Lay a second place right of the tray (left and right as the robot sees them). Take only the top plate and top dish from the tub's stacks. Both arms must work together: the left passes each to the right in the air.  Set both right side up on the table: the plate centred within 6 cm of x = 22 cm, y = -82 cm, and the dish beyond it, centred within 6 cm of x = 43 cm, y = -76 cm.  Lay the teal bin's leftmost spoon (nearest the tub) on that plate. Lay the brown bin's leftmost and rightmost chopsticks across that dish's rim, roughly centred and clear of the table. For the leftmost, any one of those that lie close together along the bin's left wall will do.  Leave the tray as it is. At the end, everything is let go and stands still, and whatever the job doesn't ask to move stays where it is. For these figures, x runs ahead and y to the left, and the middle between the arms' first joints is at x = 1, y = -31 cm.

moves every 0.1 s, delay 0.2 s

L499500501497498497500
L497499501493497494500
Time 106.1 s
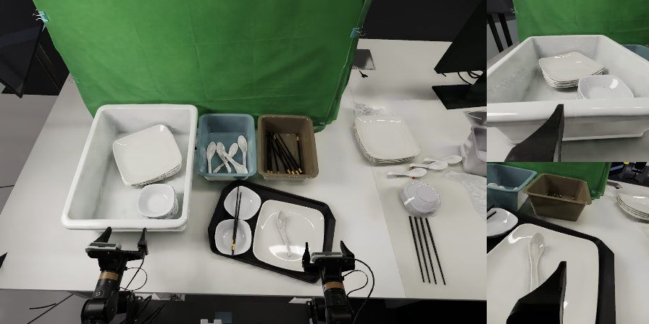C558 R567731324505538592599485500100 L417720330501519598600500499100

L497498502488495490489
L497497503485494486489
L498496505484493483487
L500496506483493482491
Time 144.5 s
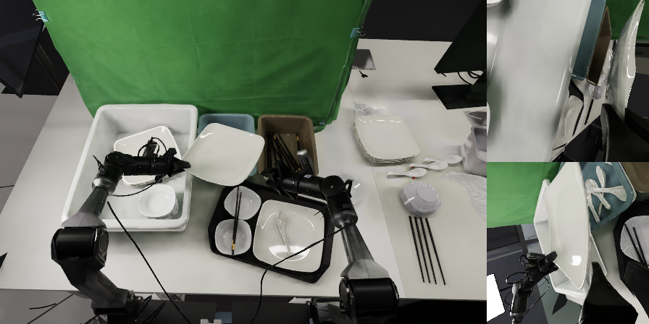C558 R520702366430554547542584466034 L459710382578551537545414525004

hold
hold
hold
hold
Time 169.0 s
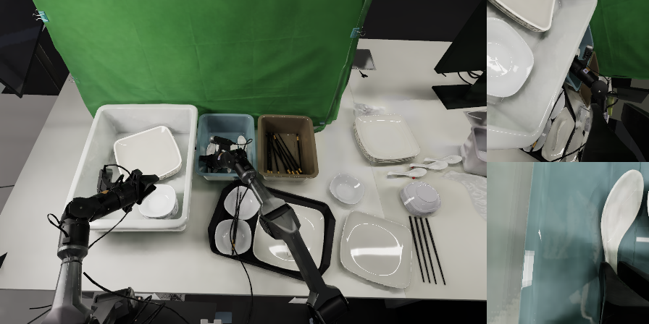C558 R469760414453580538587548509014 L438695356551551569537414537029

R502501501500500500487
R501501501
hold
hold
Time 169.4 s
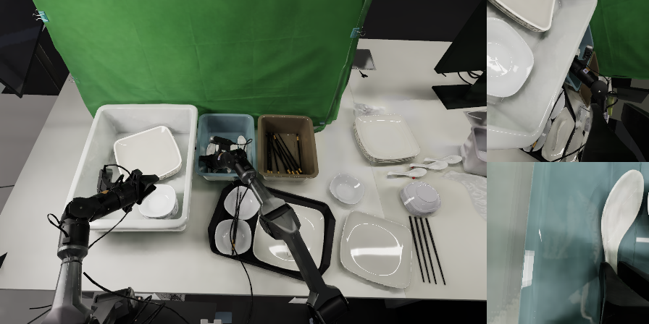C558 R469760414453580538587548509014 L438695356551551569537414537029

hold
R500494501501500501490
R499486502
R499476503503500502490
R499466505505501503490
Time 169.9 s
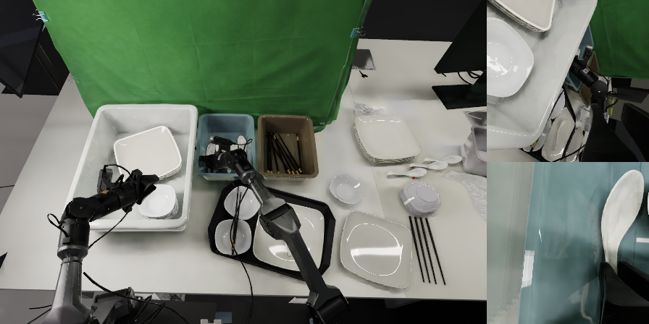C558 R469760414452579538587548509014 L438695356551551569537414537029

R500452508507501505490
R500438511510502507490
R501424513513502508490
R502416515514502509490
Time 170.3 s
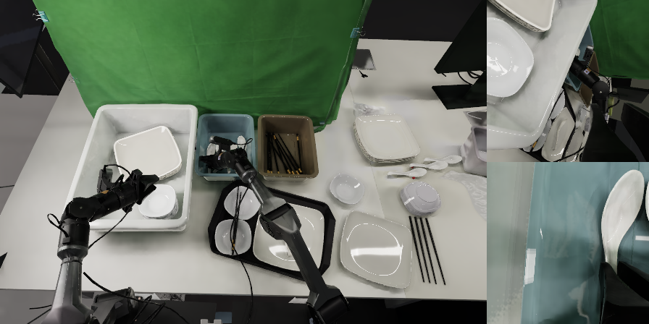C558 R470757413453580537588548509014 L438695356551551569537414537029

R501429516513502508490
R503437515512502508490
R504440512511502507490
R503447511510502506490
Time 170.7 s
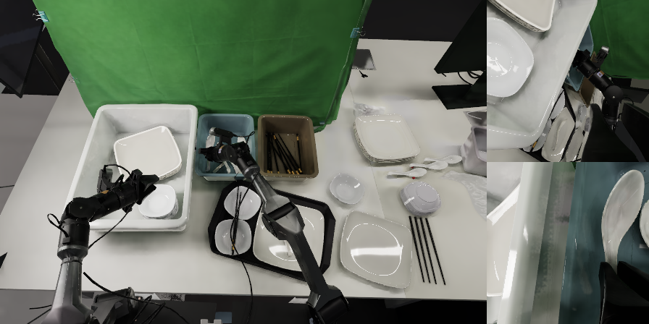C558 R470745415450576542586550512014 L438695356551551569537414537029

R502454511509502506490
R501461510508502505490
R502462509508502505490
R502463509508502505490
